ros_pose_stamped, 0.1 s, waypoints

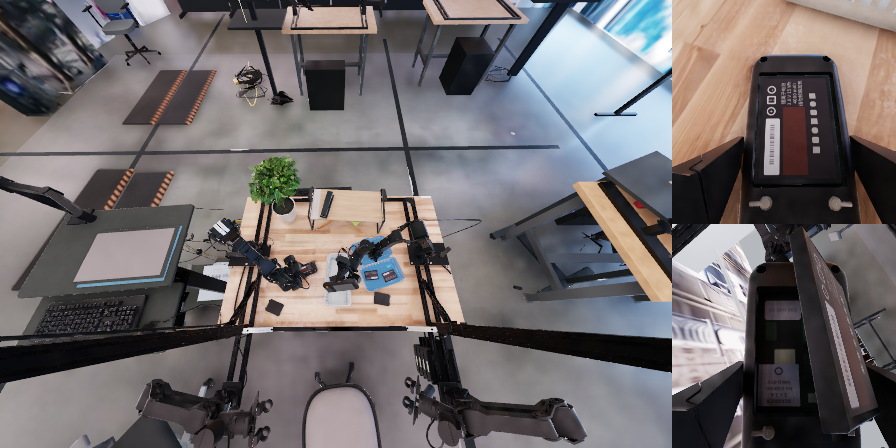R -187 -6 201, -84 54 9, -35 -41 -85, 69. L -92 198 17, 24 -59 -77, -93 -37 -1, 69. Camera -311 12 1051, 44 0 -90, -1 -100 -1
right_pose: {position: {x: -0.1870, y: -0.0060, z: 0.2009}, orientation: {x: -0.659, y: -0.149, z: 0.518, w: 0.525}}
right_gripper: {position: 0.0691}
left_pose: {position: {x: -0.0920, y: 0.1977, z: 0.0169}, orientation: {x: 0.776, y: -0.531, z: 0.283, w: 0.189}}
left_gripper: {position: 0.0689}

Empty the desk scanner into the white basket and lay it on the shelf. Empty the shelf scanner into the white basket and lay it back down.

right_pose: {position: {x: -0.1853, y: -0.0048, z: 0.2059}, orientation: {x: -0.666, y: -0.091, z: 0.565, w: 0.478}}
right_gripper: {position: 0.0550}
left_pose: {position: {x: -0.0914, y: 0.1986, z: 0.0163}, orientation: {x: 0.778, y: -0.527, z: 0.283, w: 0.189}}
left_gripper: {position: 0.0552}
